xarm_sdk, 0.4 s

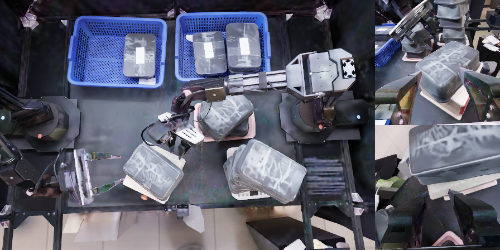R -135 15 152, -67 22 -71, 62 70 -37, 30. L -177 180 194, 18 -96 -20, -98 -17 -7, 59. Camera -208 -14 952, 20 -1 -98, -3 -100 1
right.set_servo_cartesian([-134.9, 14.8, 151.8, -152.6, -37.0, 121.2])
right.set_gripper_position(430)
left.set_servo_cartesian([-177.3, 180.1, 194.3, -161.2, -77.8, -98.7])
left.set_gripper_position(838)

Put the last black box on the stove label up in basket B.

right.set_servo_cartesian([-134.9, 14.9, 151.7, -152.6, -37.0, 121.2])
right.set_gripper_position(426)
left.set_servo_cartesian([-240.8, 190.6, 162.9, -94.8, -38.0, -170.5])
left.set_gripper_position(850)
